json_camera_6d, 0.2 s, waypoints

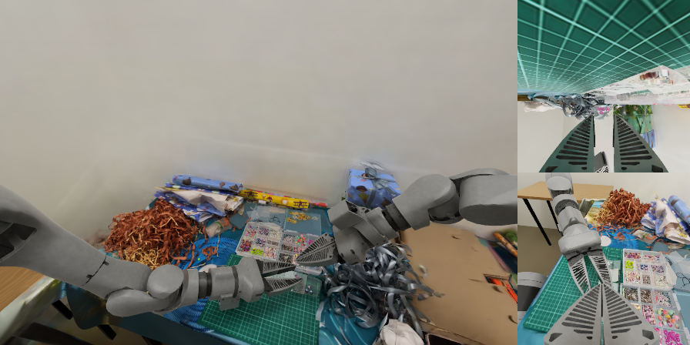R 114 235 558, -71 55 44, 11 -54 84, 0. L 99 288 591, 91 9 40, -30 -52 80, 33. Base. Camera 622, 0 -84 -54
{"right": {"position": [0.114, 0.235, 0.558], "rotation": [-0.701, -0.637, -0.320, 0.105, -0.537, 0.837], "gripper": 0.000}, "left": {"position": [0.099, 0.288, 0.591], "rotation": [-0.280, 0.852, 0.443, -0.298, -0.516, 0.803], "gripper": 0.033}, "base": [0.000, 0.000, 0.000]}

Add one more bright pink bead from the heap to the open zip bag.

{"right": {"position": [0.114, 0.235, 0.558], "rotation": [-0.701, -0.637, -0.320, 0.105, -0.537, 0.837], "gripper": 0.013}, "left": {"position": [0.099, 0.288, 0.590], "rotation": [-0.284, 0.850, 0.444, -0.306, -0.519, 0.798], "gripper": 0.030}, "base": [0.000, 0.000, 0.000]}
